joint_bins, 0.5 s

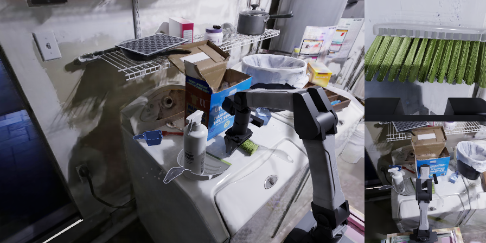R joints -8 121 98 -67 1 80, 400 -16 15, 1 -2 -100, -100 -4 0, 17. Camera 17 535 610, 65 -50 -57, -61 -79 1

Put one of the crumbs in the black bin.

128 128 127 128 128 128 61
